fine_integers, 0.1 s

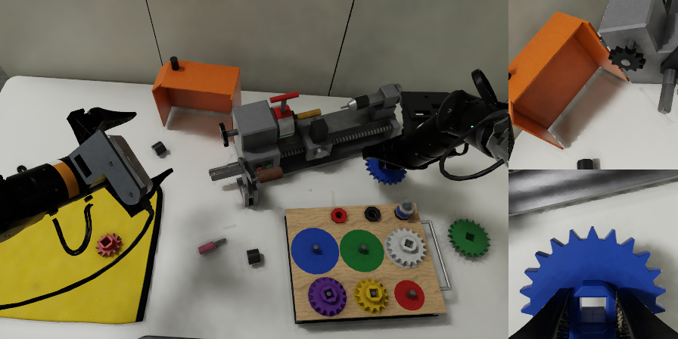R 409 -288 78, 27 15 -95, 15 -98 -12, 25. L 325 130 218, 73 -51 -45, -68 -58 -44, 95. Camera 6 -54 708, 51 3 -86, 6 -100 0
40890,-28827,7759,-29676,-2004,-4196,2472,32474,13014,21842,22226,-14073,16252,9539

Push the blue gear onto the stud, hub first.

39951,-23555,13295,-27642,633,-4593,0,27144,7341,21674,17510,-16199,16745,9517
